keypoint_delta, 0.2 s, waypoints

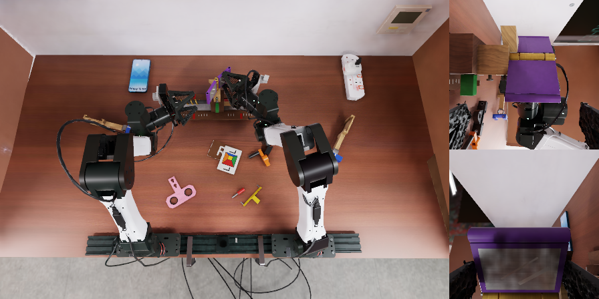R 5 735 488, -72 -2 70, -1 100 2, 63. L -107 743 412, 87 1 48, 1 -100 1, 87. Camera 903, 0 95 31, 100 0 0

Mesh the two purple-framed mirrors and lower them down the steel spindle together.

R499499499497541500498458499 L499492499501494497501503500
